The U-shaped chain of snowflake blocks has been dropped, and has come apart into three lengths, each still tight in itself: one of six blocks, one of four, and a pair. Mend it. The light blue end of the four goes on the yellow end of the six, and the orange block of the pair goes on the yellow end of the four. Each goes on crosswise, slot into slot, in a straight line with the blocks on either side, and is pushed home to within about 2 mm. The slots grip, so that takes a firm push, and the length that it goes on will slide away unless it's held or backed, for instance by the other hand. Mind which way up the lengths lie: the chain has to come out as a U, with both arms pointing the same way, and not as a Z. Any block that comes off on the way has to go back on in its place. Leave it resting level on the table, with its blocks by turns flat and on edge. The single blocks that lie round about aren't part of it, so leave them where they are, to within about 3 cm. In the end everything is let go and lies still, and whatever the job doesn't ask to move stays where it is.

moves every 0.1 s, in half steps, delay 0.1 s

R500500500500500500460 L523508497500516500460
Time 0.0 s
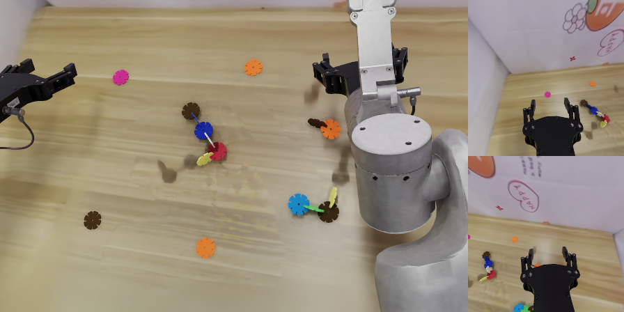C566 R506637333497561579600499505071e519625206 L396635341520558579597499476071e358625220

R500500500500500500460 L543516493500530500460
R500500500500500500460 L554526490499532502468
R500500500500500500474 L563526488499528502487
R500500500500500500486e519492499 L562524490499524502500
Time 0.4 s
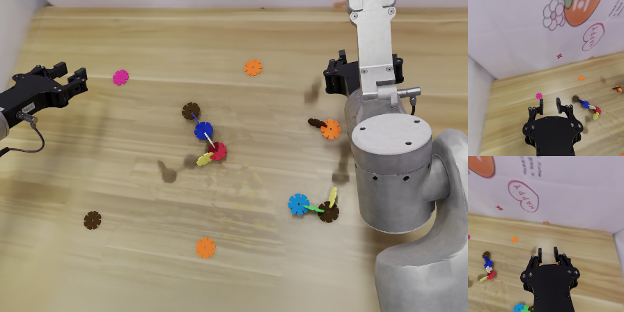C566 R506637333497561579600499505025e519625206 L405638340535558573591498458031e351622222

R499510495495502504495e512496500 L563524491500524500500e470482529
R500522488490504506500 L566526490500526500500e472482532
R497526485490506510500 L559528490501524503500
R496530479491508511500 L562524490502524501500
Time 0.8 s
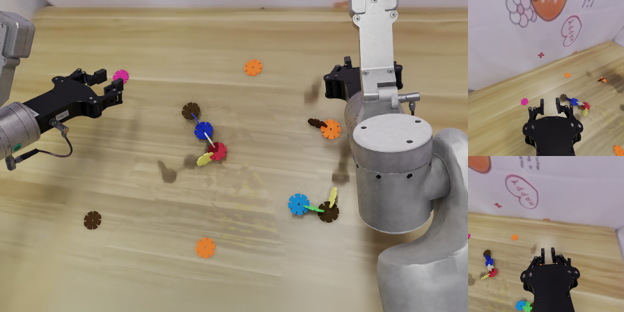C566 R506640331496564577600502503016e520625206 L418643337547558566582498443029e346619228

R497540470489508512500e494498478 L566526490500526500500
R493544468487506511500e502494476 L562524490499524502500
R499542467489506507500 L561522491501524503500
R494542462488506509500 L566524490500526500500
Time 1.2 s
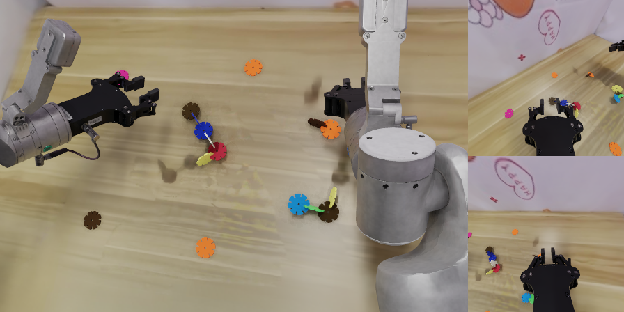C566 R505647326495569572600510498016e518625203 L431648335558559556571498429029e346618234

R494540462488506509500 L562524492500524500500
R493536461490506510500e501492470 L562524492500524500500
R492534458489508512500e507488467 L568524491500526500500
R495534458489506507500 L563522491500524500500
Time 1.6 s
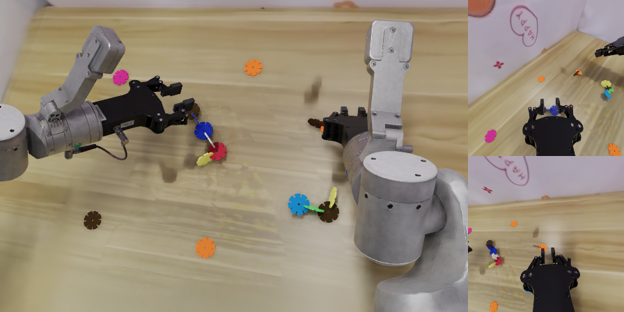C566 R503654318493574567598517492016e515625197 L444654332567559545557498418029e349618242

R493530457489506507500 L565522492500524500500
R490528453488506509500 L566526490502526501500
R489526455490506510500e509486468 L563522491503524499500
R489522452490508510500e517482466 L562524492500524500500
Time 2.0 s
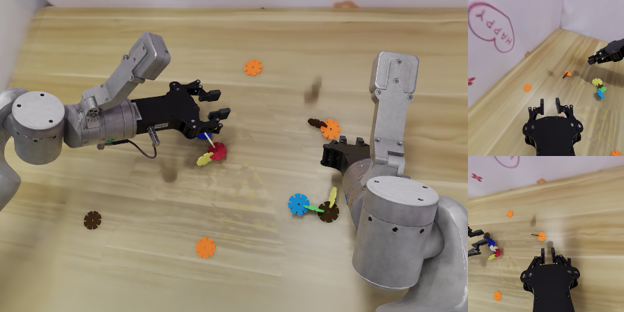C566 R502660310491578561597522486016e513623191 L457659330574559532541498409029e354617251

R492522447488506509500 L567526493500526500500
R489518452490504510500 L564522493500524500500
R490514453491506508500 L560524493500524500500
R488510456492504507500e522476471 L554522494502522501500
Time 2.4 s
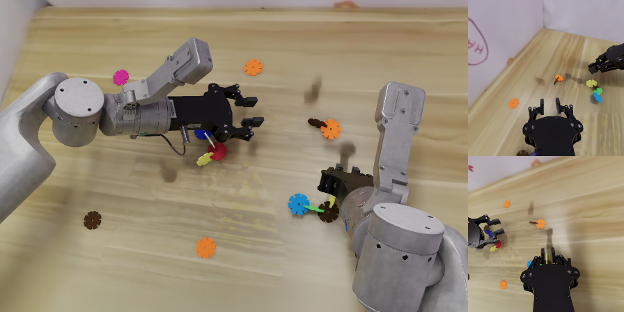C566 R500664301488582556594527481016e515620185 L470664327579559518524498403029e362617259

R489508463493504505500e539474476 L544518496502516501500
R496510467493500500500 L537514496500514500500
R492506477 L527512497500510500500
R495506485e528482488 L522508499500510500500
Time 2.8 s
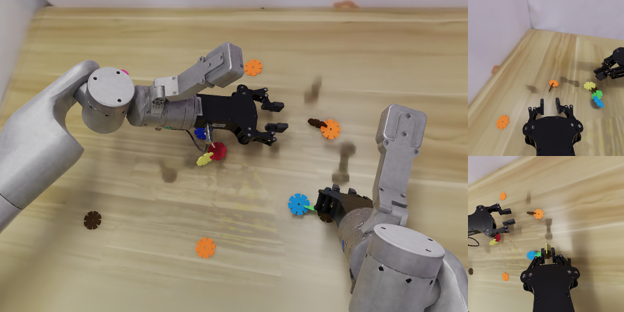C566 R498665294486584552593529477016e518616181 L478668326581559509513498401029e369616265

R494506490e536480493 L518508497500512500500
R495508488 L516508500502512501500
R494506490 L516506500502510501500
R495506493 L514506499500510500500
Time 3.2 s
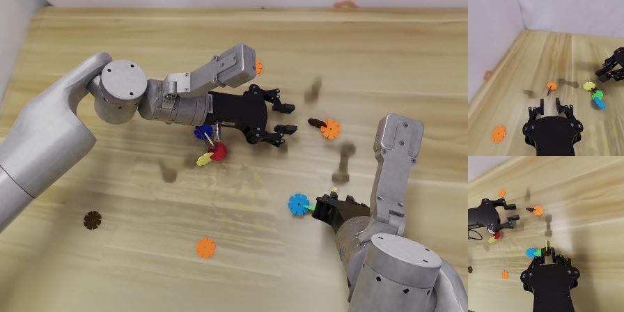C566 R497666292486584552593529477016e522614179 L482669326581559503505498400029e374614269

R494506494e520488498 L514506499500510500500
R494506494e522488499 L513508501500510500500
R499506495 L509502501500506500500
R498504496
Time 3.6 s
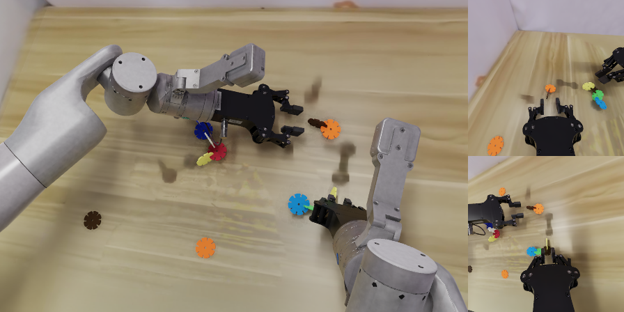C566 R496667291486584552593529477016e525612179 L484671325581558497498498400029e378613271

hold
hold
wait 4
R499510509502502501500 L512508500502502501500
R497520517 L521514500504504500500
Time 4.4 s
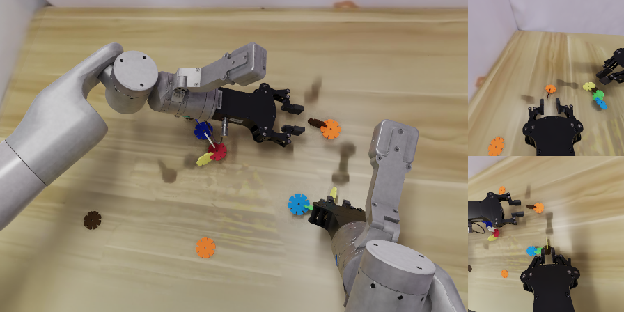C566 R496668291486584552593530477016e525612179 L485671325581559497498498400029e379612272

R496514514 L529516498
R498502508 L528518500
L522514499
L513510501
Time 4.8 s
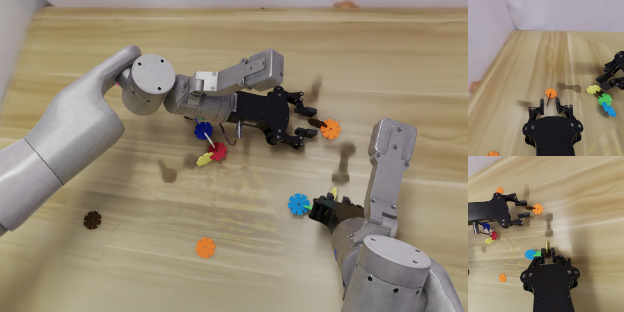C566 R496670293487584553593530477016e525613181 L490674325581559497496500400029e384612273

R497510510 L508508502
R495522516 L506504501
R496520514 L504502500500498500471
R496512511 L502500501502498501471
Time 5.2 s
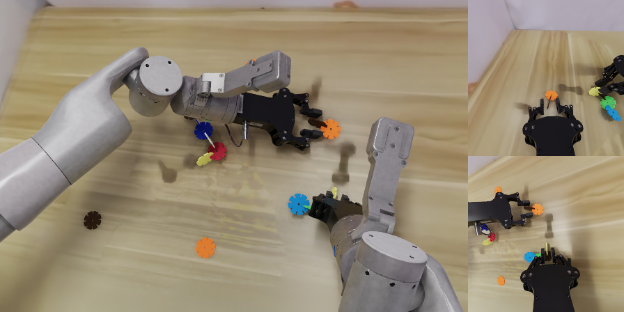C566 R495673295486584553593530477016e525614182 L491675325581559497496500400024e386612273

R496506507 L503500499500500500482e497492510
R497504505 L501502498e497490510
R498502503502502501484 L498504503
R498500503502502501484 L501504503
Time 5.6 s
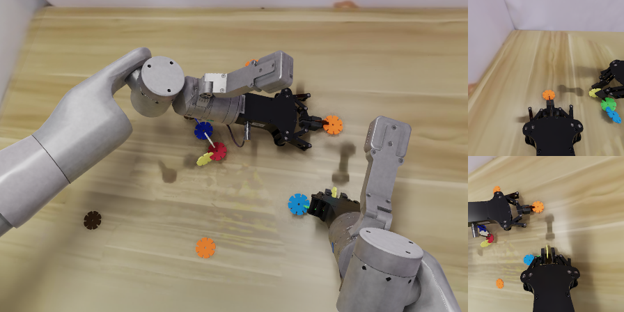C566 R495674296487584553592530476012e525615183 L492675325581559497496500400001e386611274

R497500501500500500492
hold
R500494500 L498496499
R500488500 L498490499
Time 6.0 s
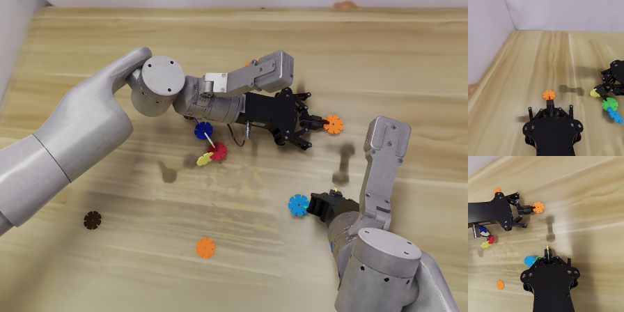C566 R495674296487584553592530476001e524615183 L492675325581559497496500400001e386611274

R499476502 L500478500
R501466503 L502468501
R494458506513490498500 L495458504490490494500
R489456512525478493500 L488454505479478488500
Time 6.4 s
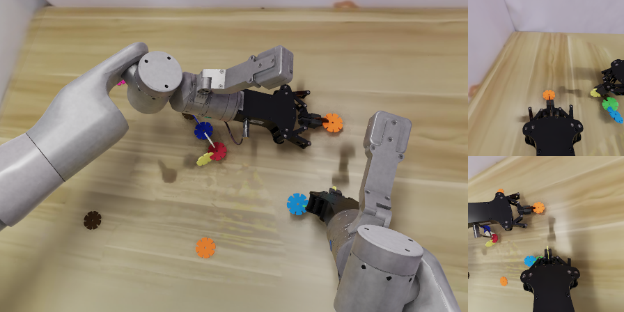C566 R494669296486583555593530478001e525615183 L492671325581559497498498400001e383611274

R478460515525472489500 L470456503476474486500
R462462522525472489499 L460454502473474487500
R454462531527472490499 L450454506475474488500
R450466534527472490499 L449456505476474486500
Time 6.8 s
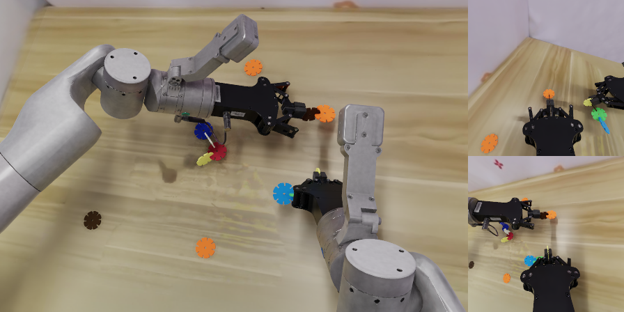C566 R489661301480572566597526500001e533610183 L486661326586551502514480403000e375614269

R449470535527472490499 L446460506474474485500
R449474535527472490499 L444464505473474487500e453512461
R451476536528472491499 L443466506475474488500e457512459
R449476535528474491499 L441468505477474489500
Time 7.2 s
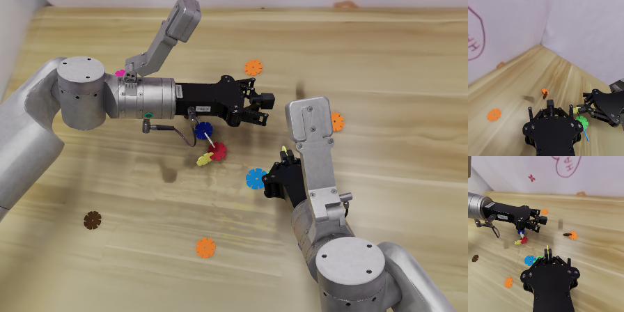C566 R478655308471560574596517524001e539609190 L475653327589544509529460413000e366617261

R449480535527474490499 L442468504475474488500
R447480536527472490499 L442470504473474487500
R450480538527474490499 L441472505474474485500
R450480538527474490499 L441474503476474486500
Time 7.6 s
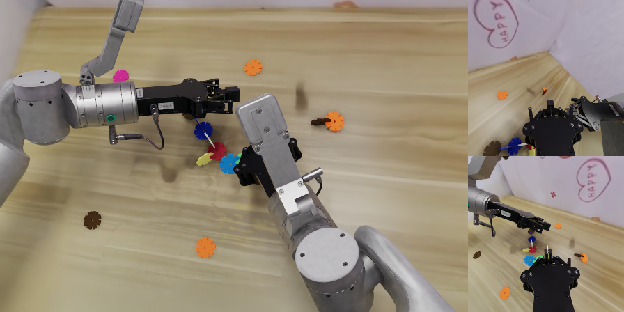C566 R468651314459547578590504544001e542610198 L464647328591538518539442429000e360620251

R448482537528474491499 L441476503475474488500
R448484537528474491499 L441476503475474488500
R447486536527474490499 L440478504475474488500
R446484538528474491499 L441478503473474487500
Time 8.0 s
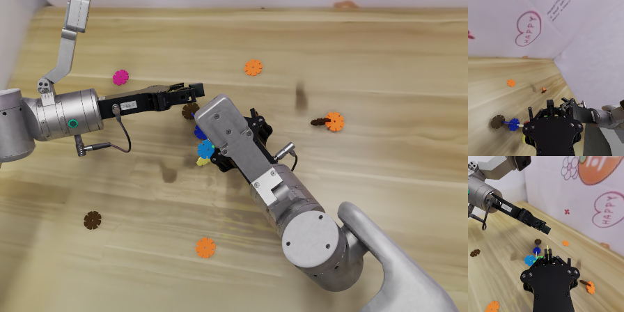C566 R457648321447535577579487560001e541612207 L452642329590535528544426449000e359623240

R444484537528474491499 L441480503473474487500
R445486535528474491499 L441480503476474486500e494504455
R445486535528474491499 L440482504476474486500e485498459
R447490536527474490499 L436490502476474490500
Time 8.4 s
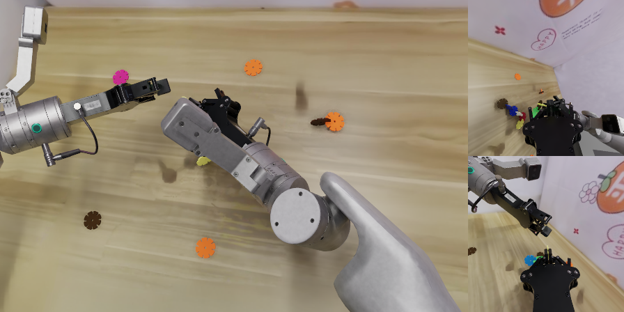C566 R446646327435524572565469569001e539615218 L441637329587532538543414473000e360626230

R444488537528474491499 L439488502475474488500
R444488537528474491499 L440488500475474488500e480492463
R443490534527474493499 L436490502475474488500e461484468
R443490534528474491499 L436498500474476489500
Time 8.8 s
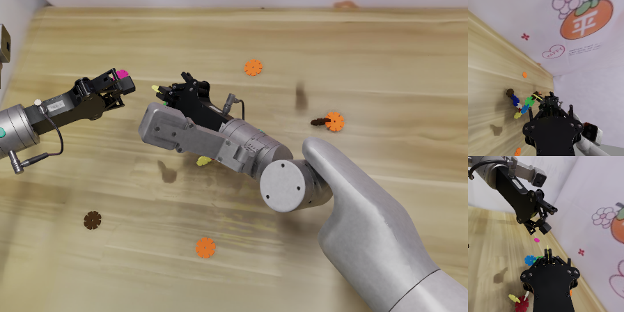C566 R434645333423516562548451573001e533617230 L429634330582532548538407497000e359625223

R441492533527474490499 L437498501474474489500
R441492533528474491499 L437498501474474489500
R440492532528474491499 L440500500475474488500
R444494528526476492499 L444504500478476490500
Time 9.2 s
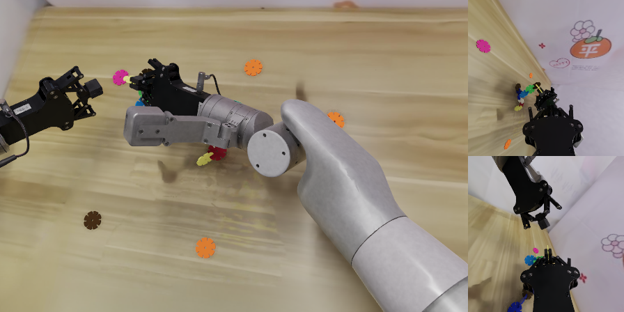C566 R423645338413511549531434569001e526618242 L416634330576535555527406522000e355623217

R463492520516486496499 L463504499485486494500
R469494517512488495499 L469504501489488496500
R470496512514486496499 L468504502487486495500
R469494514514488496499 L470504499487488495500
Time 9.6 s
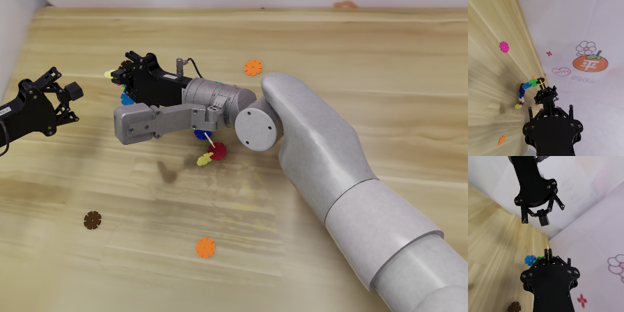C566 R415645341408509539519425563001e519616251 L409635331571538560519408535000e354622214

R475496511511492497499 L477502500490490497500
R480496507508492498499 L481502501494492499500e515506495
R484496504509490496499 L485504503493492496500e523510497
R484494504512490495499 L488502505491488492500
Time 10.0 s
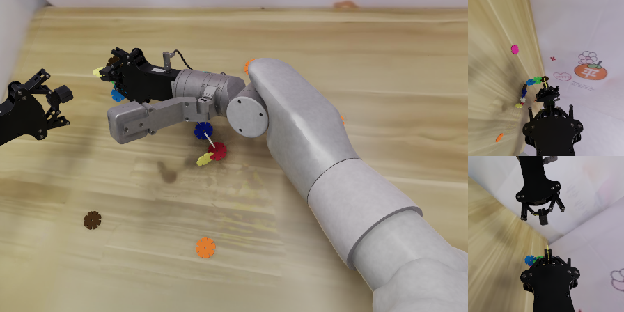C566 R411645343406509533513420559001e515614257 L404636331568540562514411543000e355623212

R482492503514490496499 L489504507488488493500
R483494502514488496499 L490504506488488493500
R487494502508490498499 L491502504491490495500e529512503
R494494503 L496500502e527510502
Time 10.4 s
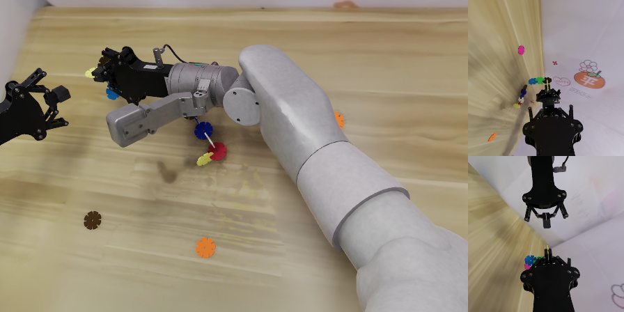C566 R408644343404509526506415552001e511612261 L402637332565543563507414551000e358624212

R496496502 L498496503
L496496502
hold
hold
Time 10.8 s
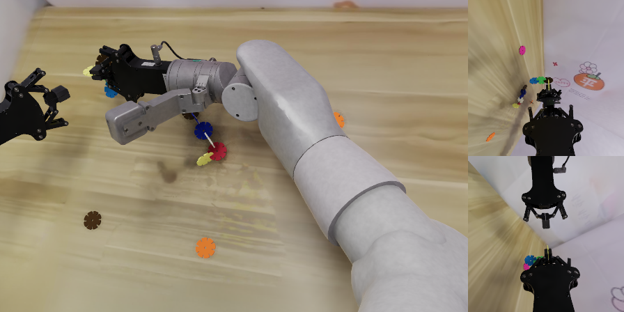C566 R408644343404509525506415552001e511612262 L402637332564542564505415552000e361625212

hold
R508496502497502501499 L512502500512510507517
R516494505494502499499 L523508500523522511517
R532492509492502498499 L539516497525526512515
R540488514493504500499 L546520497524526514500
R543486518493504500499 L554520494525526512500
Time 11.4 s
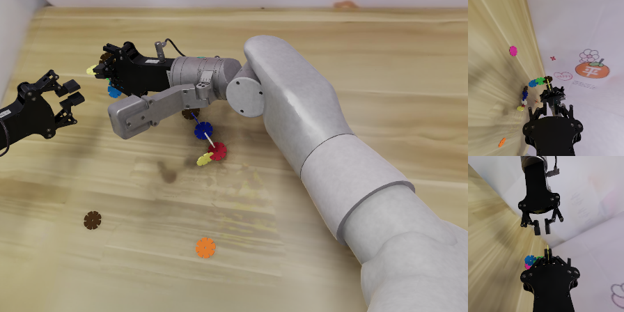C566 R411643343404510525506417556001e513611262 L407639332570538561519409535016e360625214

R544488516494504499499 L555520497523526511500e511506518
R544486516494504499499 L555518497523526511500
R544486516491504499499 L555516497526526511500
R544486516491504499499 L556518495526526511500e470492524
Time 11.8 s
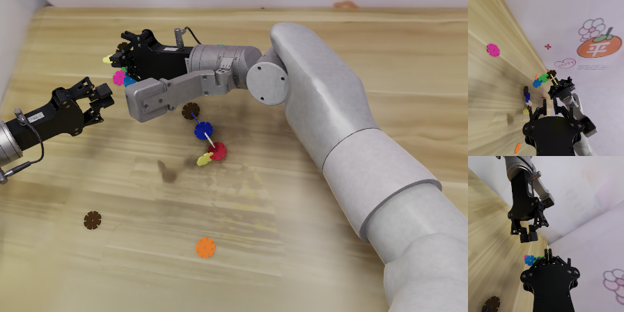C566 R418640346404512526506421560001e518610261 L418643331577535554533407513016e361626218

R543484518494504499499 L554520494523526511500e452484530
R544486516494502499499 L550524494524526514500
R544484516494502499499 L553520496525526512500
R543486518494504499499 L553520496527526513500
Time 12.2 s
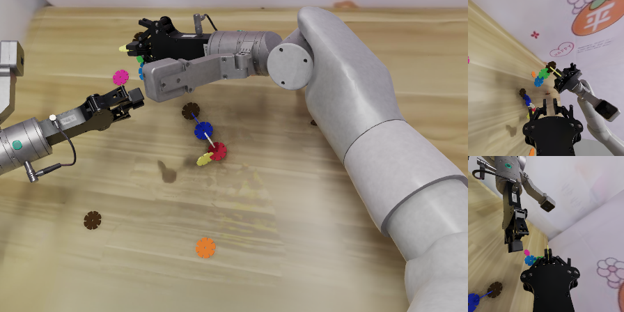C566 R426638348405514526507424565001e522608261 L429646330583532545541410488016e356624224

R543486518493504500499 L553520496527526513500e473484547
R542486515493504500499 L552520493525526512500e478486550
R544486516494504499499 L551522495526526515500
R544486516492504498499 L553520496526526515500
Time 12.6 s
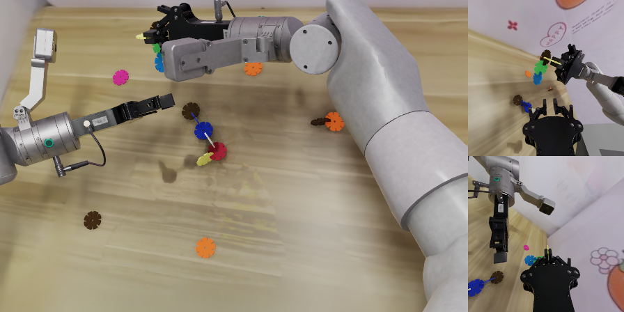C566 R434636350405516527508428569001e526606261 L440650330588532536545418463016e352622233

R544484516492504498499 L553518496525526512500
R544484516494504499499 L551518495525526512500
R542484515493502500499 L551520495525526512500
R544486516493504500499 L553518496525526512500
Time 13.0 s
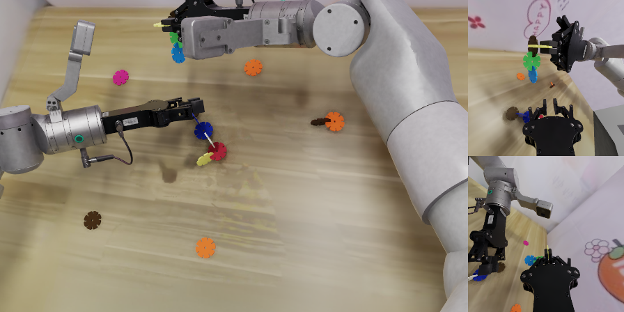C566 R441633352406518527508432573001e529604261 L450655329590535526543432441016e353620243

R545486519494504499499 L553520496527526513500
R544486516492504498499 L555518497527526513500
R543484518493504500499 L553518496525526512500
R544484516493504500499 L553518496525526512500
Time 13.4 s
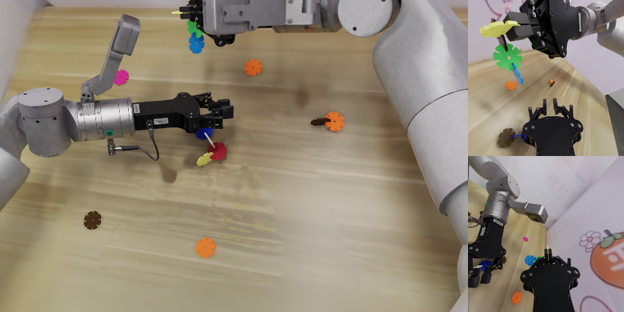C566 R449631355406520528509437577001e532601261 L460659328590540516536449422016e357618253

R544486516494504499499 L553520496527526513500
R544484516492504498499 L554520494527528513500
R544484516491504499499 L554520494525528512500
R544484516493504500499 L553520496525526512500
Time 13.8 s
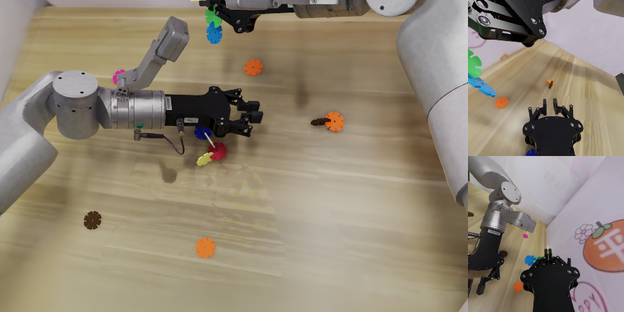C566 R457629357407523528510441580001e534599262 L471663327588546507524469408016e364616262

R542486515494504499499 L549518496523524511500
R530490513 L532512498517516507500
R523490511497502501499 L524510498512512507500
R523492509496502500499 L523514497512512507500
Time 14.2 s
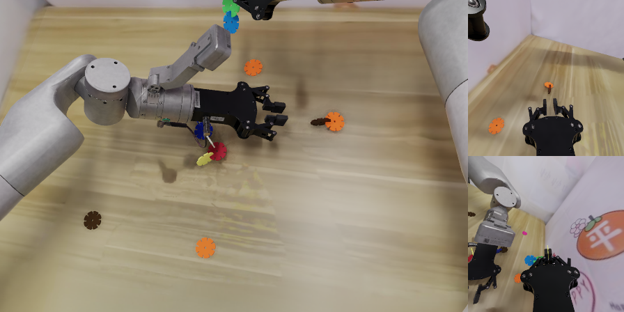C566 R463627359407524528510445583001e535597263 L479666327586552502512484402016e371613269

R520490509 L528510495513514505500
R518490508 L521510496510510506500
R515492506497502501499 L515506497507508504500
R513494505 L513506498509508505500
